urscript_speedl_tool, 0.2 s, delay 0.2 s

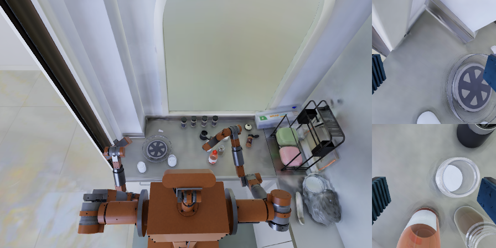R 184 1213 678, -23 94 25, 74 1 67, 79. L -371 1166 631, 0 83 56, 78 -35 52, 88. Camera 1332, 2 82 57, 100 -3 0

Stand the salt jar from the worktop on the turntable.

speedl(in_tool([-0.012, 0.029, -0.006, 0.00, -0.06, 0.05]), a=5) # right
rq_move(25) # right
speedl(in_tool([0.000, 0.000, 0.000, 0.00, 0.00, 0.00]), a=5) # left
rq_move(0) # left
